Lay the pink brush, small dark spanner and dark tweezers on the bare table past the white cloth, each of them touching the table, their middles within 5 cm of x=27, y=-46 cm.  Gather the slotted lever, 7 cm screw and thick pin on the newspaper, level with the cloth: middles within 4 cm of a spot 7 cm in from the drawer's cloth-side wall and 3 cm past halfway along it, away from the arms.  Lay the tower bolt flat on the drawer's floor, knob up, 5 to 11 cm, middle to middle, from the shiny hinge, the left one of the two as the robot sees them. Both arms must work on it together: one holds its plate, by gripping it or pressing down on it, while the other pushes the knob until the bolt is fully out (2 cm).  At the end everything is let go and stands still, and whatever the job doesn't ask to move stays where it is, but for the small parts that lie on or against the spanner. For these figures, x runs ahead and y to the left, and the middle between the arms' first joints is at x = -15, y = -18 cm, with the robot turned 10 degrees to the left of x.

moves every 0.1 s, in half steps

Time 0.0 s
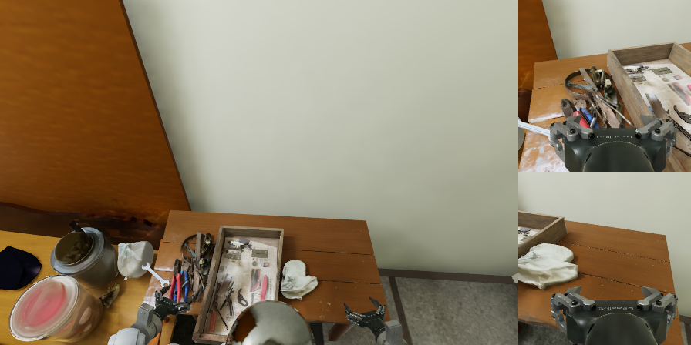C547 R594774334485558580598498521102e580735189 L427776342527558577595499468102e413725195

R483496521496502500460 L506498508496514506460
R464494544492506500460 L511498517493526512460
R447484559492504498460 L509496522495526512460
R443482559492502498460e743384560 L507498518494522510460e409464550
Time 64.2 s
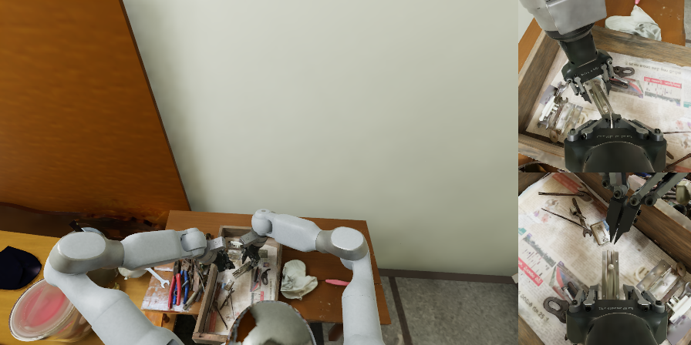C547 R485801374473594479439500579042e574696344 L475782365543590509516502401004e386656316

R504500504 L470476503500534504500
L464476504502536504500
R498472496498498502500 L456480506502534504500
R496448490494494506500e518500497 L454482506500534504500
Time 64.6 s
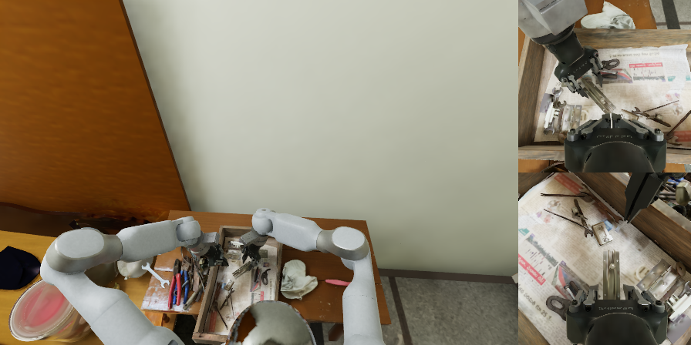C547 R486798373473594478438501579042e575696344 L468777365542591498489502401004e388652315

R481442473494490508500e518502497 L452488508500530504500
R470454452494490508500 L453492510502526502500
R471466444494490506500 L460494506500522502500
R471480444496492506500 L462496504500522502500
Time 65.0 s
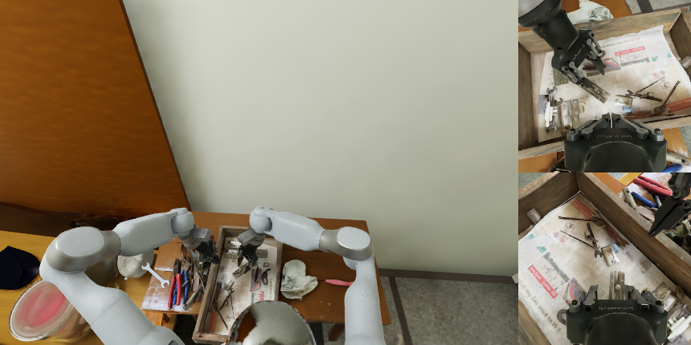C547 R482790366471592473434501575042e577695343 L460776366540591490472502404004e388650315

R467490440496492506500 L462496506502524504500
R465496434496492506500 L464498504500522504500
R465498434496492506500e498528496 L466496504500522502500e500508504
R463498432496490506500e494532496 L462498502500524502500e498510504
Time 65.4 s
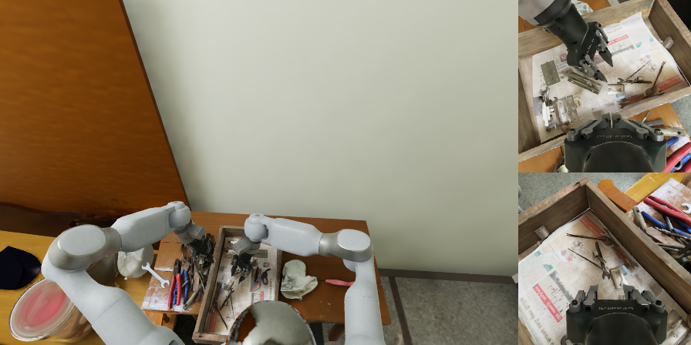C547 R475789353469590468430501571042e577698343 L452774366536592483453502412004e389651316

R465500434494490506500 L466498502500522502500
R465502438496492504500 L468498504500522504500
R467504442496494504500 L470498503500522502500
R471502446496494504500 L474498503500518502500
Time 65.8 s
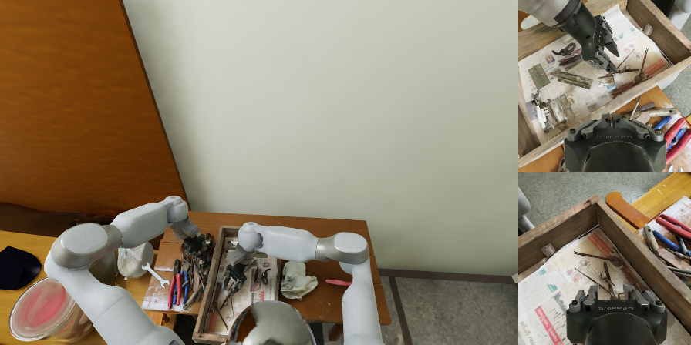C547 R469790342468588464427501568042e576702343 L446773367532592478439502420004e390651317

R478502459498494504500 L478500501500512502500
R483500473e496524496 L488500501500508502500
R489508481498496502500e496530494 L486500499500510502500
R489512481496496504500 L484500499500512502500
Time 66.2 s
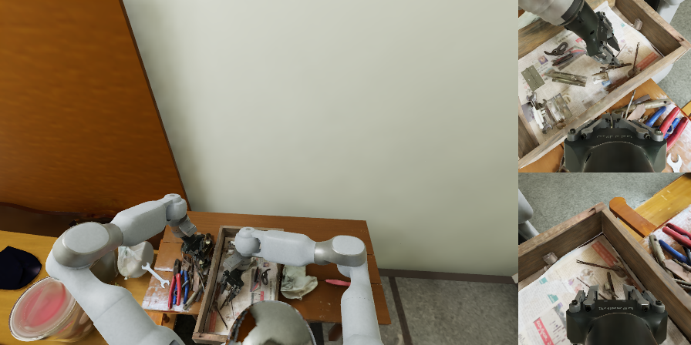C547 R466791337468586462425501566042e575706342 L443773367529593476433501425004e390651318

R491514488 L484500501500510502500
R492512492500498502500 L488500499500508502500
R492510492500496502500 L490502500500508500500e490516500
R494510492 L490502500498508500500e488518499
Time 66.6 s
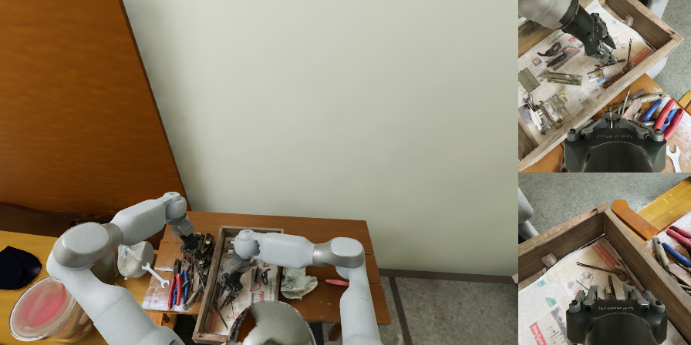C547 R465793335467586460424501565042e574708342 L440773368527593474429501430004e390652318

R494510492498498502500 L490502500498506500500
R494510492 L490500500500506502500
R496510494 L490500498
R496504498 L496500498
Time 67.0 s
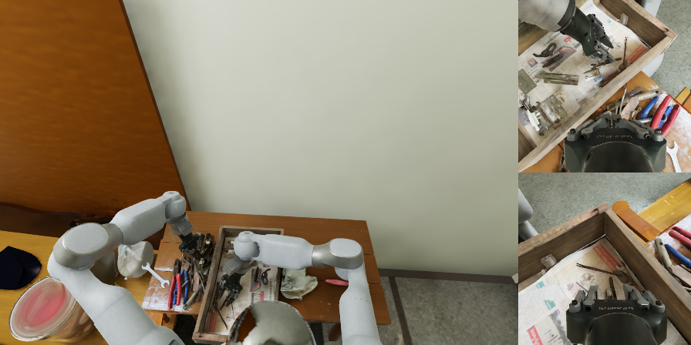C547 R465795334467585459424501564042e573710341 L439773368526593473427500432004e390653318

hold
Re498512498
Re498512496
hold
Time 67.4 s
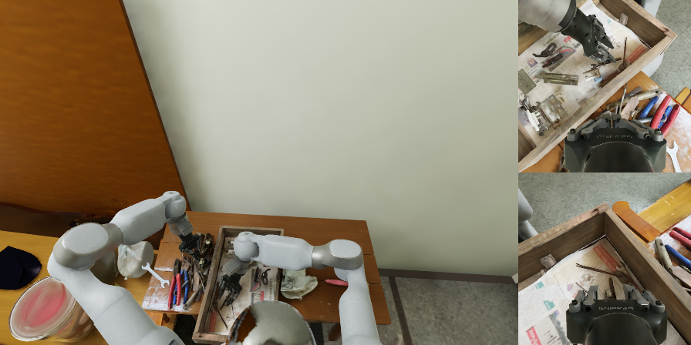C547 R464795333467585459423501564042e573711341 L439773367526593473427500432004e390653318

hold
hold
hold
hold
hold
